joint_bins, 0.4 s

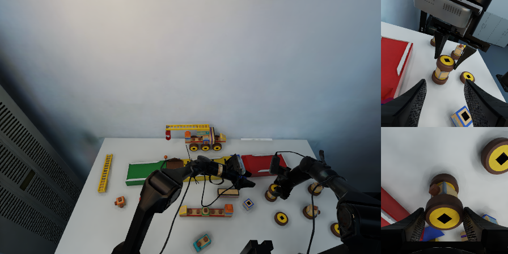R joints -8 91 -51 19 51 -84, 286 -274 84, 11 24 -96, -90 43 0, 51. L joints -36 127 -84 86 -56 -73, 306 -159 125, -10 -94 -34, -96 0 28, 52. Camera -112 80 872, 70 2 -72, 1 -100 -1

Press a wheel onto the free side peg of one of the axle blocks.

128 128 127 128 128 129 23 128 128 128 128 128 128 138
